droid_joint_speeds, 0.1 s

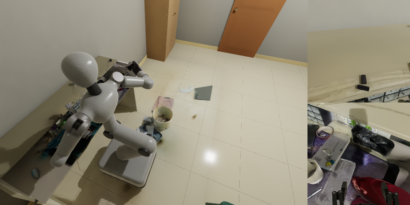R joints -55 43 60 -90 33 8 68, 257 -537 159, 71 38 -59, 48 -88 1, 69. L joints -30 31 80 -107 -51 2 59, 436 11 105, 91 -23 -34, -25 -97 0, 7. Camera -610 515 1236, 24 -61 -75, -93 -36 0

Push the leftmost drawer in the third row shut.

[0.00, 0.00, 0.00, 0.00, 0.00, 0.00, 0.00, 0.00, -0.03, -0.02, -0.03, 0.05, -0.03, 0.01, -0.05, 0.90]
